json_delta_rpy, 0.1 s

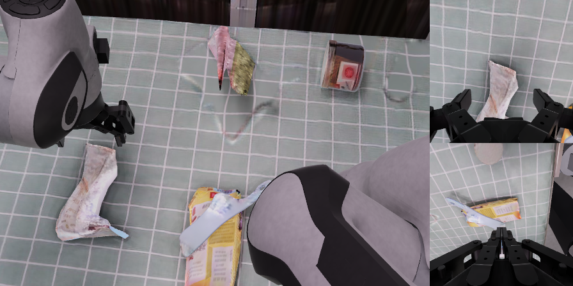R 319 -90 183, 6 42 -91, -99 15 0, 1. L 472 205 91, 0 1 -100, 15 -99 -1, 85. Camera 86 -44 890, 45 6 -89, 13 -99 0

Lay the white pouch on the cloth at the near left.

{"right": {"grip": 0.00}, "left": {"position": {"x": 1.5, "y": 0.7, "z": -8.8}, "rotation": {"roll": -0.1, "pitch": 0.0, "yaw": 0.5}, "grip": 0.99}}
